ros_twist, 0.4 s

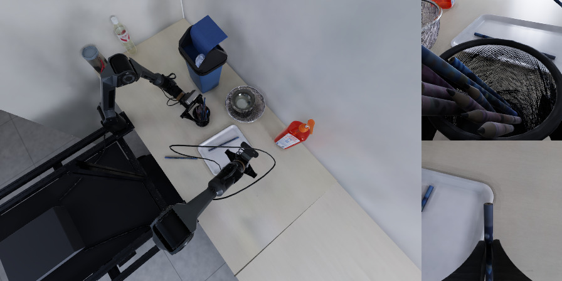R 386 -265 124, 50 4 -86, 15 -99 4, 7. L 373 64 67, 23 -88 -41, -97 -26 0, 86. Camera 191 -265 911, 16 21 -97, 79 -61 0

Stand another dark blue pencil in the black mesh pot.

right_twist: {linear: {x: -0.008, y: 0.129, z: 0.069}, angular: {x: 0.09, y: -0.39, z: 0.31}}
right_gripper: {position: 0.000}
left_twist: {linear: {x: 0.000, y: 0.000, z: 0.000}, angular: {x: 0.00, y: 0.00, z: 0.00}}
left_gripper: {position: 0.070}
